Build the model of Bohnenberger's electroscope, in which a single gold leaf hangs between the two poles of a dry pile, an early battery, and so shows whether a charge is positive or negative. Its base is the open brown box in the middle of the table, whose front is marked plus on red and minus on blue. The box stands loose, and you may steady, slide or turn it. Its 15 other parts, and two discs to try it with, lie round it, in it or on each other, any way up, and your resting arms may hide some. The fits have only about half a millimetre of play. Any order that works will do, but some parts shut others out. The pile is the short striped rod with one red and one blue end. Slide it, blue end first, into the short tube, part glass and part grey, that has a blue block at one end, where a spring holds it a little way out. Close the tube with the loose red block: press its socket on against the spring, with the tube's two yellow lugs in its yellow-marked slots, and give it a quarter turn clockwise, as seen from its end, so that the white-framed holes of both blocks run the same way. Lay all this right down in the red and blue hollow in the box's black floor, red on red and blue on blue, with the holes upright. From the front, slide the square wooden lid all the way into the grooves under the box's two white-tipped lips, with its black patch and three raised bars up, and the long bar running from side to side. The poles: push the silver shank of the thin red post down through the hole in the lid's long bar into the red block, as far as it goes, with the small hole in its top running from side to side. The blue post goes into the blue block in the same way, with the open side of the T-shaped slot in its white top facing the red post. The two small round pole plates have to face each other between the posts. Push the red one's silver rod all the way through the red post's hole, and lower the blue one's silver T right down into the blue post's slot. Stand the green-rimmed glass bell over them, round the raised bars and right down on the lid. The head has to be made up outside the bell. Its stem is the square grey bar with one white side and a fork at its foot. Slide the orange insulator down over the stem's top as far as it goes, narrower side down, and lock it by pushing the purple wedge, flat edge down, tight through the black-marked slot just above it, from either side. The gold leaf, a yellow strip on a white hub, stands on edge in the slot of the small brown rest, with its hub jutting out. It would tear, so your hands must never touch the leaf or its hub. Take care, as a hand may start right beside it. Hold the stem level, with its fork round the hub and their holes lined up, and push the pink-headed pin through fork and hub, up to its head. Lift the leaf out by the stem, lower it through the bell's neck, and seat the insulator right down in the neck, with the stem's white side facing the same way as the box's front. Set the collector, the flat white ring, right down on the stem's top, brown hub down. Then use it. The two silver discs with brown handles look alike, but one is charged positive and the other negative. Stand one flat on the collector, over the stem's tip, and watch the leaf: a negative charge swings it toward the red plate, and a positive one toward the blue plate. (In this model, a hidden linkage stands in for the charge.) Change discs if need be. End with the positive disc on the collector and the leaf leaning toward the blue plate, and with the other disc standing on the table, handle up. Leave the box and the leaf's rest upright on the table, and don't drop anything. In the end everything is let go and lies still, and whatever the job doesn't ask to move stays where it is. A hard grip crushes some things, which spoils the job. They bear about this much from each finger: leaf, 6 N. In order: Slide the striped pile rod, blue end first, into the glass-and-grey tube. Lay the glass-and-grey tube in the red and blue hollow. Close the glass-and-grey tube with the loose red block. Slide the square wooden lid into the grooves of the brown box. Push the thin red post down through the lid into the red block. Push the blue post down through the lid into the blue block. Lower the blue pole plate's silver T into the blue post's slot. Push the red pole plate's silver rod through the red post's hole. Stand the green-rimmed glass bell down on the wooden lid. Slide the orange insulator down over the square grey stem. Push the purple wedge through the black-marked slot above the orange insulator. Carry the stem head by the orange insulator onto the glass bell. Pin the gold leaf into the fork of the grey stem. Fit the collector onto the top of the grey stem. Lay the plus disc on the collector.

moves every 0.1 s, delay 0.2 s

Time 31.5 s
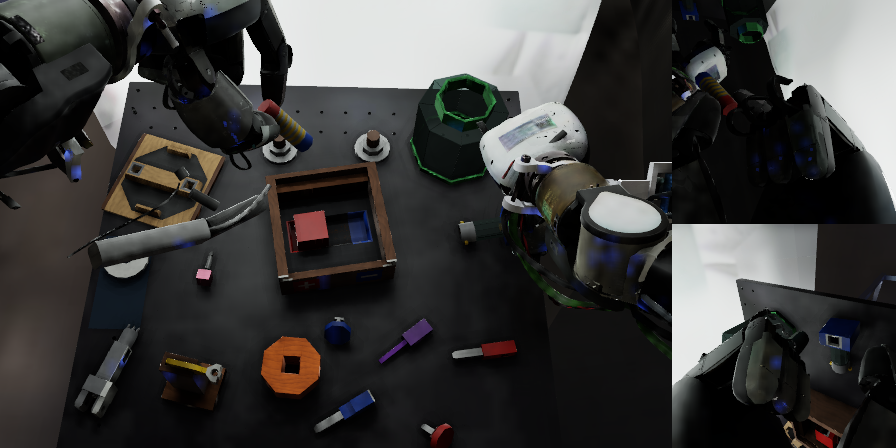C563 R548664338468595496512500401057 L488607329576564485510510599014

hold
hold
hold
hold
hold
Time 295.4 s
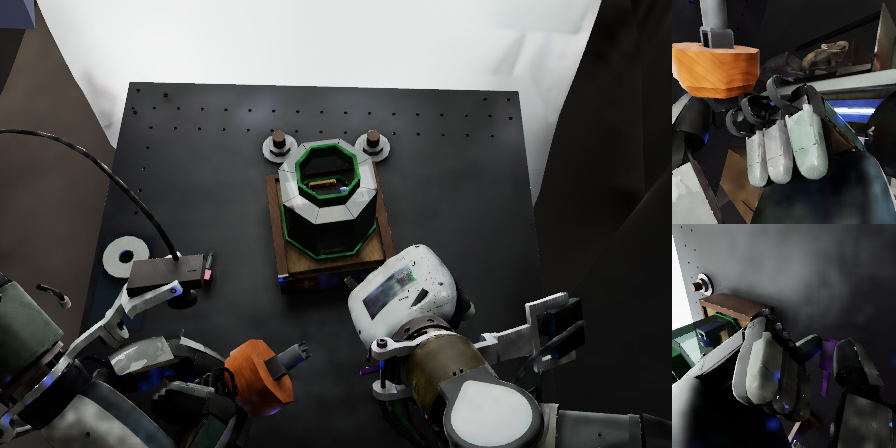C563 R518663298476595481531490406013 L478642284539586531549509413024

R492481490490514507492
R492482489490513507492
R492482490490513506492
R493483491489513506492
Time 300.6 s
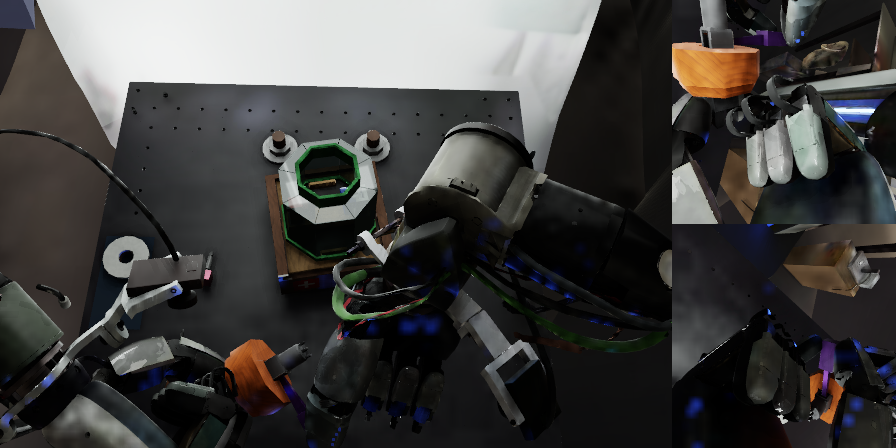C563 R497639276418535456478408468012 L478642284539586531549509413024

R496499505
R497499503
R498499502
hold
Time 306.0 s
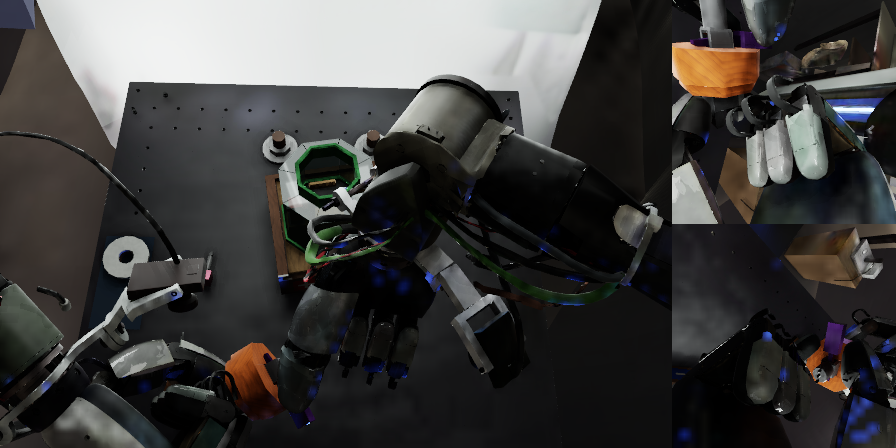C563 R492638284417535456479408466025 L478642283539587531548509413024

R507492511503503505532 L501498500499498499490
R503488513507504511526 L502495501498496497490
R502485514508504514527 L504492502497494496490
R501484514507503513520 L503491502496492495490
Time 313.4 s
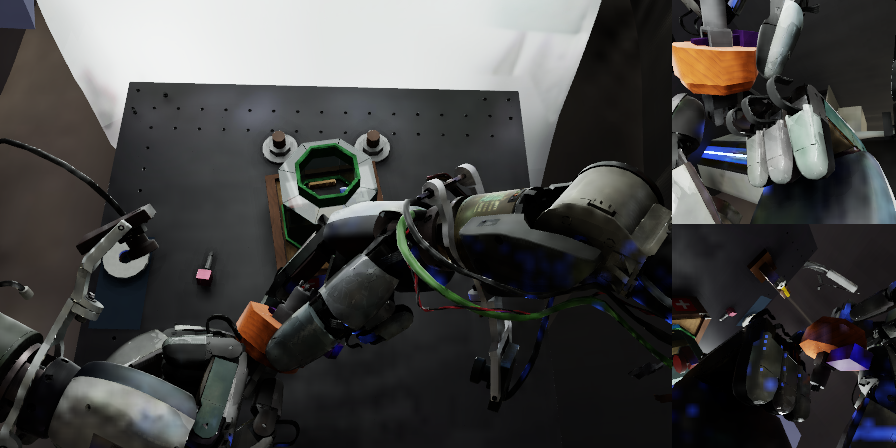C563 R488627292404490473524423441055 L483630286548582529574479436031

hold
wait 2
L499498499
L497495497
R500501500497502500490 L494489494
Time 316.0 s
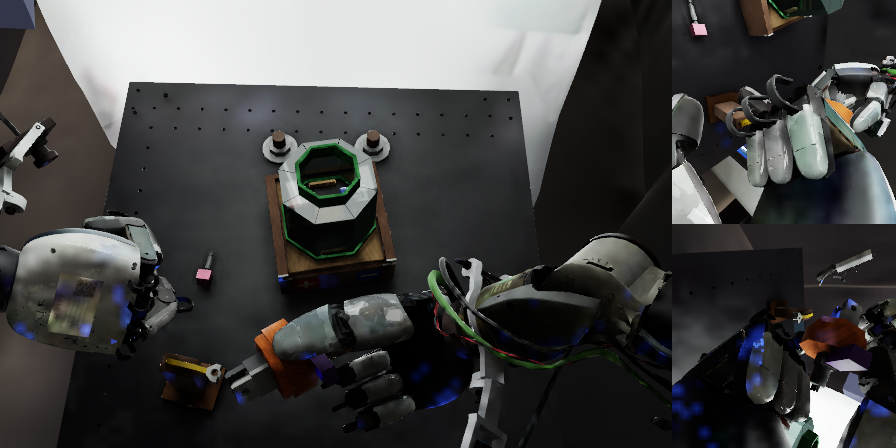C563 R490638290405494531506400499055 L454648313507599515598496483032

R501507496490507498490 L521533521494498502500
R502509496488509498490 L522534516494499502500
R502510496486510498490 L522534512495499502500
R502507496491506498490 L517524507497500501500
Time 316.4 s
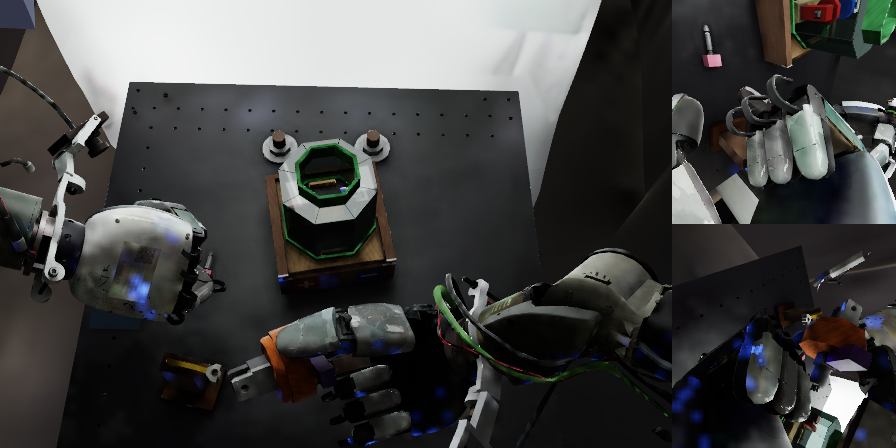C563 R490641290410502543505401514055 L459659321502600507599499488032

R501507496491506498490 L510517502
R502509497487510497490 L505513500
R502510496485512497490 L500509500
R502511494485511496490 L499505499
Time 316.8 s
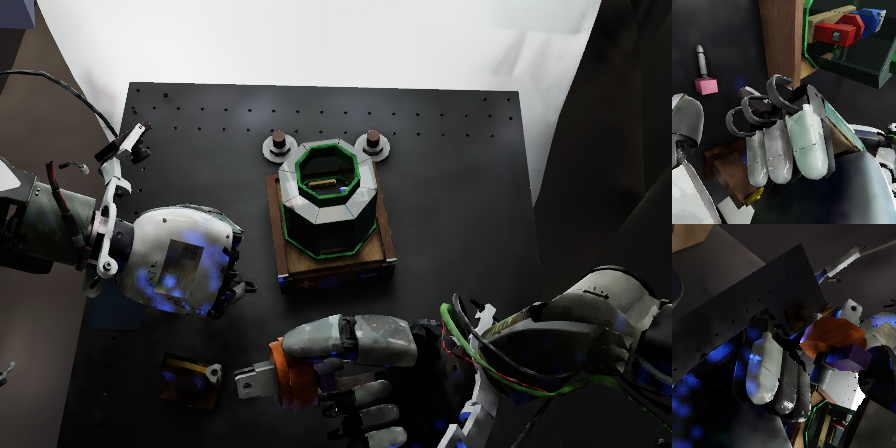C563 R491644289416512553505404529055 L464667323500600503599500488032

R502511494485511496490 L501502499
R502511495485511496490
R501511495485511496490
R501510494487509496490
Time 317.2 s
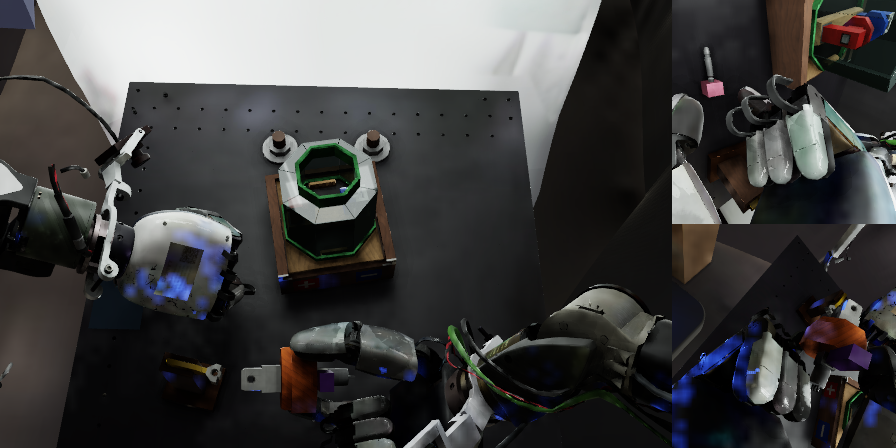C563 R492648288428528564508413548055 L464668323500600503599500489033

R499507494492505498490
R498506495493504498490
R499507496491506498490
R499507495490507497490
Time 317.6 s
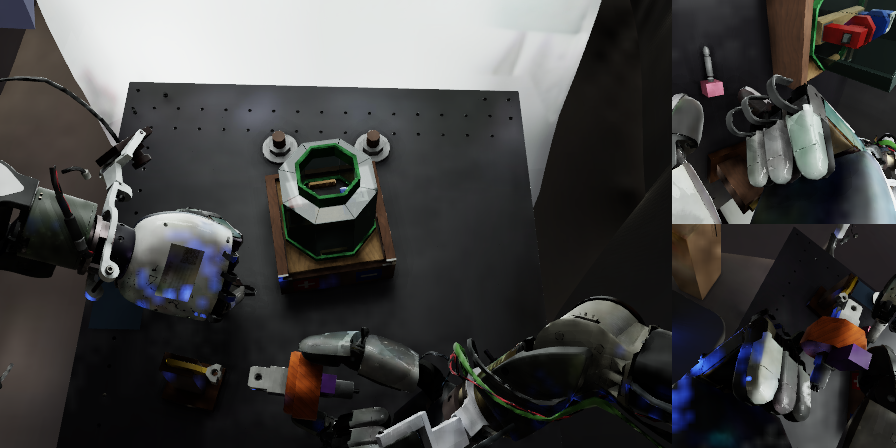C563 R493652288438542567512421560055 L464669323500600503599500488033

R499504496494504498490
R498503496496502499490
R499504496495503499490
R499503497496502499490
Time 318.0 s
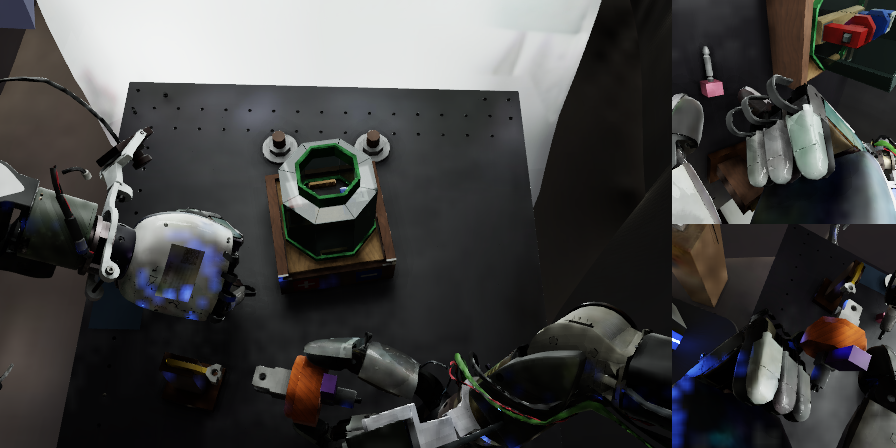C563 R493654287446551567515427567055 L464669323500600503599500488033

R498501497
R498500498
R498500498
R498501498
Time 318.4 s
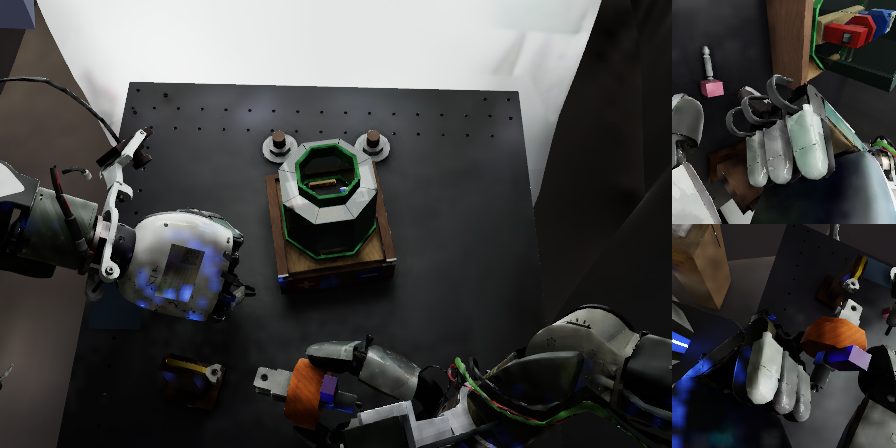C563 R494655287449554567517430570055 L464669323500600503599500488033

R498500498
hold
hold
hold
hold
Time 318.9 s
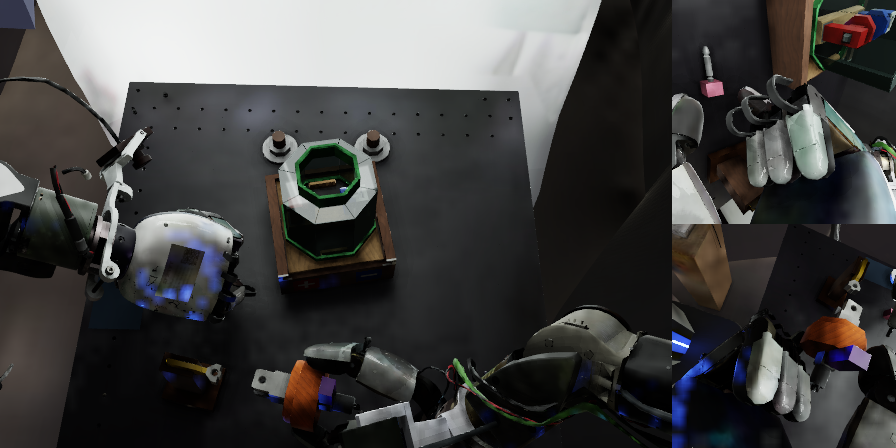C563 R493655286448554566517430570055 L464669323500600503599500488033

L500503501500500499500
L501506501
L500507501500500499500
L500507500
L500507500
L499507499
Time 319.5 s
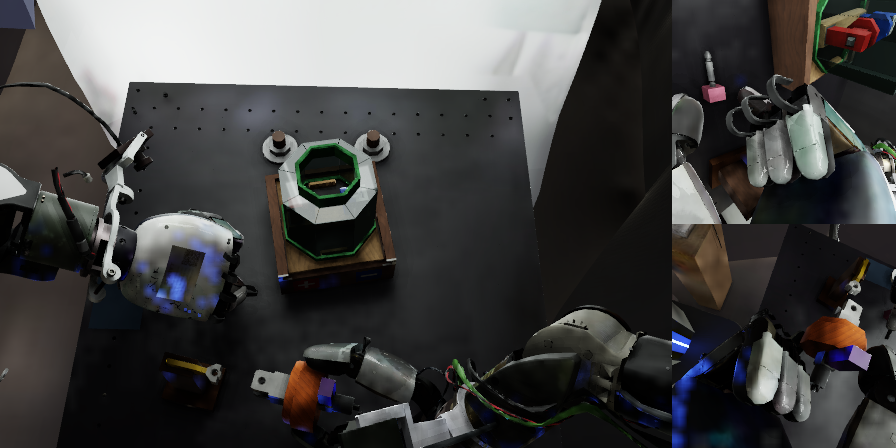C563 R493655286448554566516430570055 L464670324501600504599499489033

L500506499
L500504499
hold
hold
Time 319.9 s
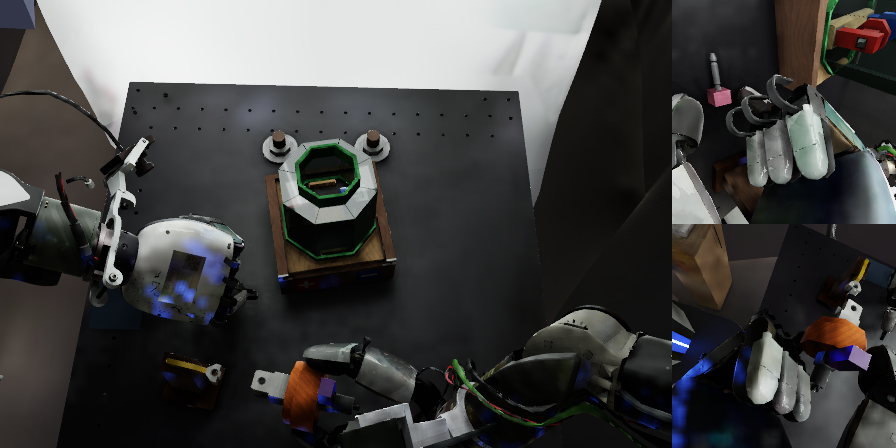C563 R493655286448554566516430570055 L464673323502600503599499488033

hold
hold
L500501501500500500488
L500502500500500500488
L500502500500500500488
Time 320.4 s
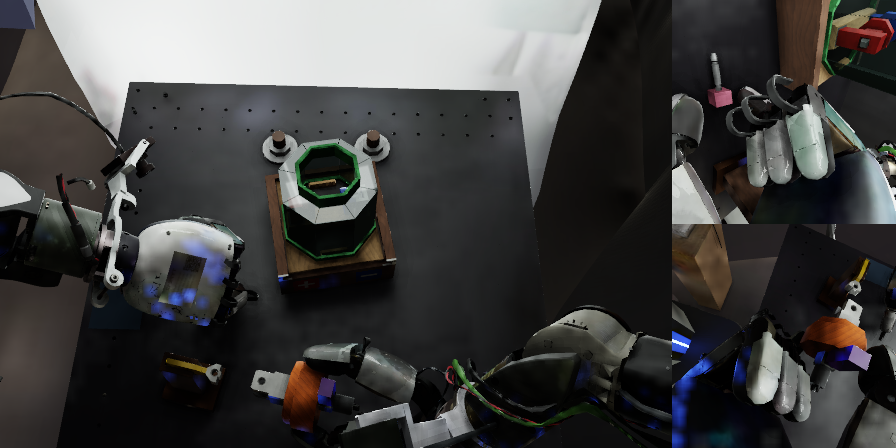C563 R493655286448554566516430570055 L464673323502600503599499488032

L500503500500500500492
L500503500500500500494
L500504500
L500504500
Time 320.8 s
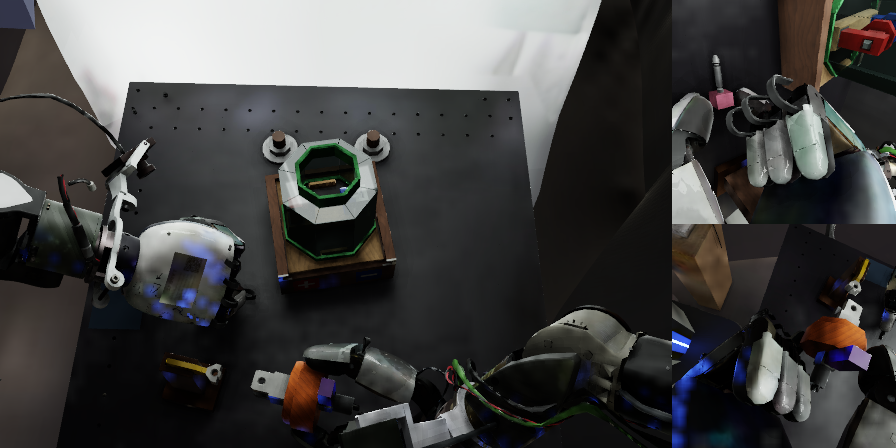C563 R493655286448554566516430570055 L464674323502600504599499489021

L501505499
L502504499
L502504499
L500500500
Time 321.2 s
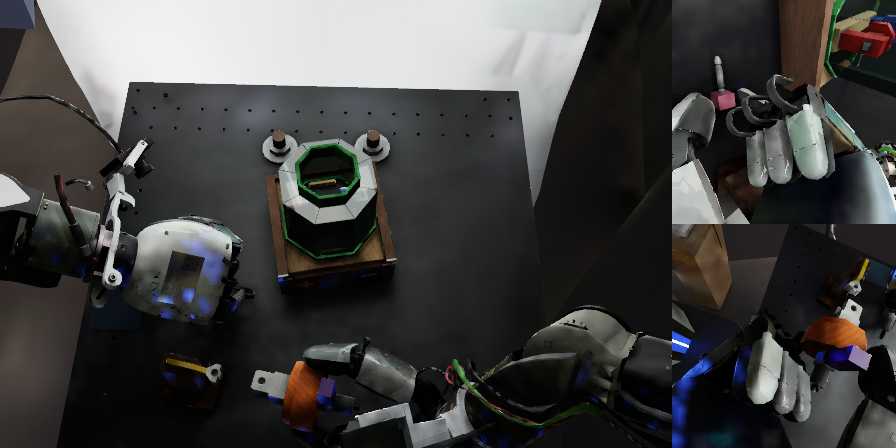C563 R493655286448554566516430570055 L464674324503600503599497489019

hold
hold
hold
hold
L500501500500500500493
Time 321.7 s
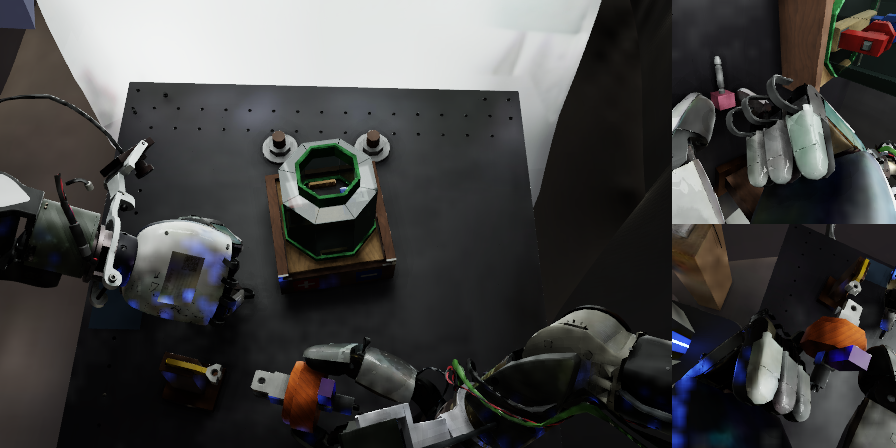C563 R493655286448554566516430570055 L464674324503600503599498488019

L500501500500499499493
L501500500500499499495
hold
hold
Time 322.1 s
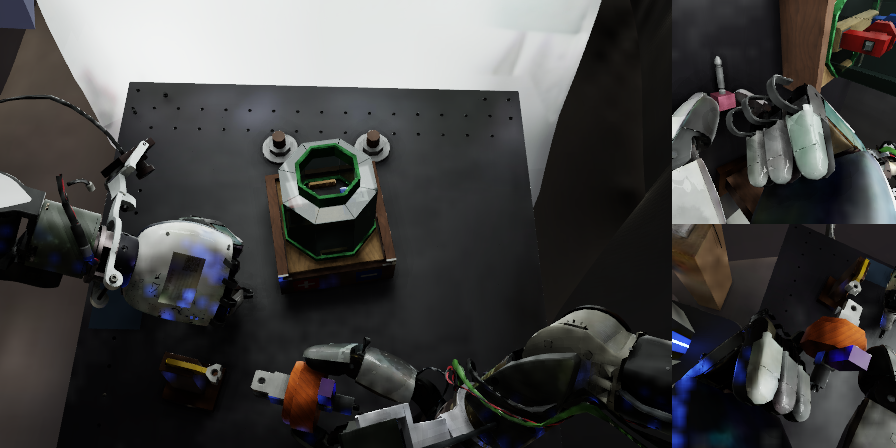C563 R493655286448554566516430570055 L464674324502600503599498489014

hold
hold
L499503500500500500489
L499504500500500500489
L500503499500500500491
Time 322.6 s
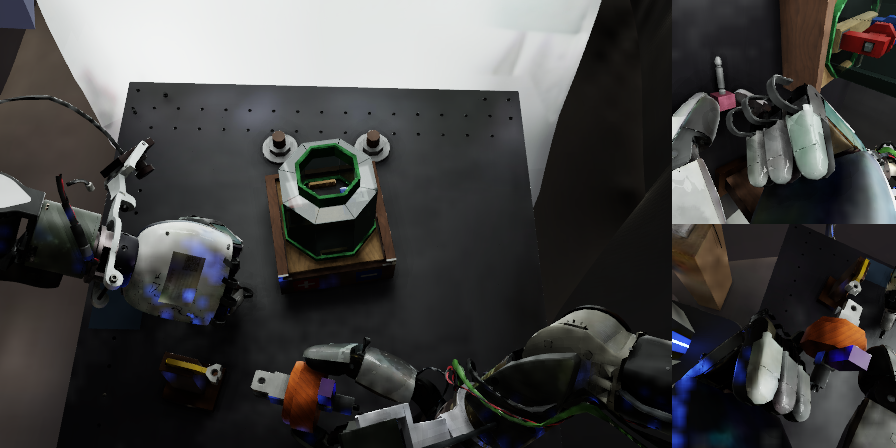C563 R493655286448554566516430570055 L464674324503600503599498489013

L501502499500501501491
L501502500500501501491
L500502500
hold
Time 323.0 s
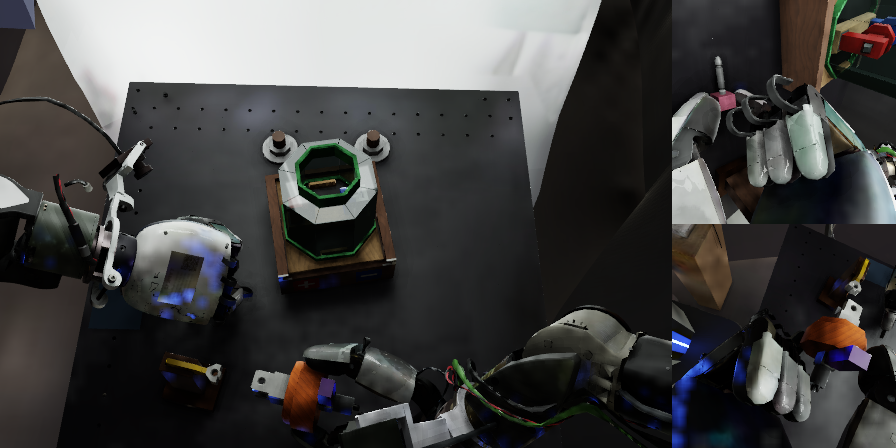C563 R493655286448554566516430570055 L464674324504600503599497489013

hold
L500501500
L500500500
hold
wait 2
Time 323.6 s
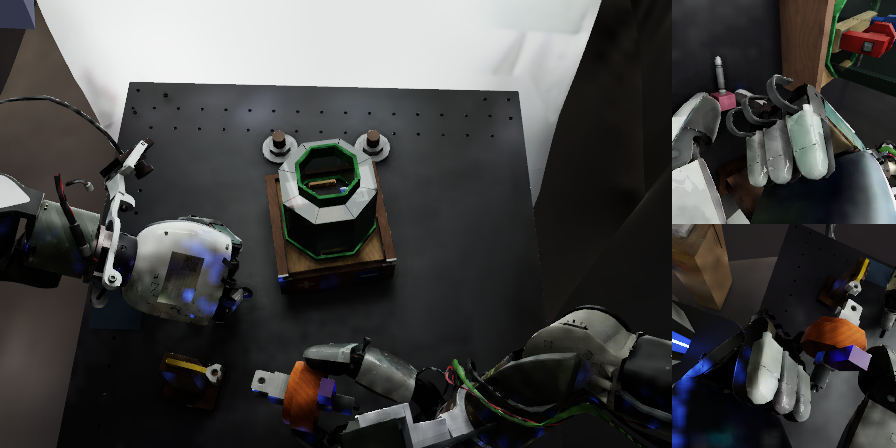C563 R493655286448554566516430570055 L464674324503600503599497489013

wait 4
L499496501
L499493501
L500485502
L500478502
L500472503
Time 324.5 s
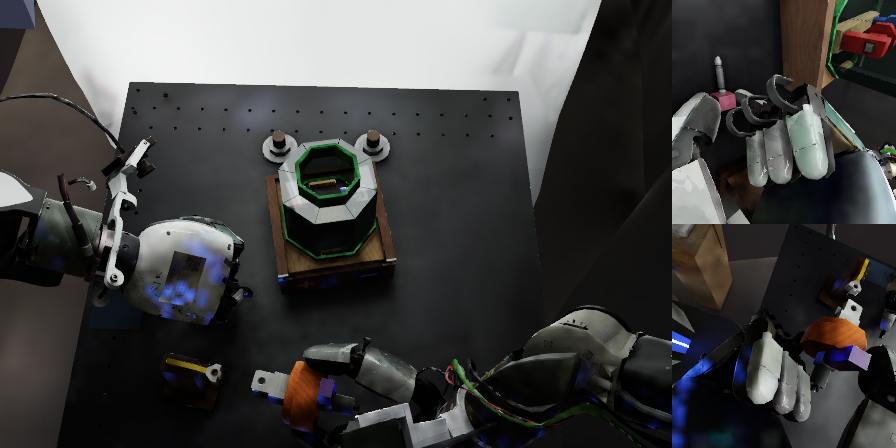C563 R493655286448554566516430570055 L464674324501600503599499488013

L499470503
L499471501500498496491
L500471499499497494491
L500473494496494491491
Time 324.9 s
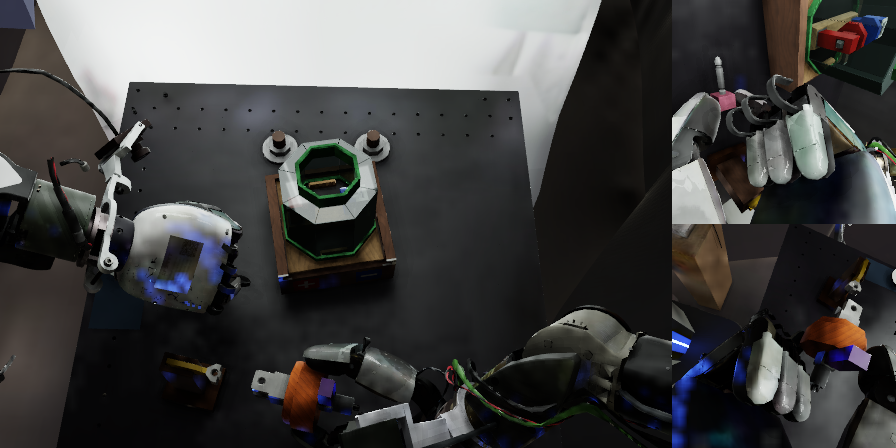C563 R493655286448554566516430570055 L464666325501600503599499489013

L501473491493491488491
L501476488491489487491
L500479487491488486491
L499482486490488487491
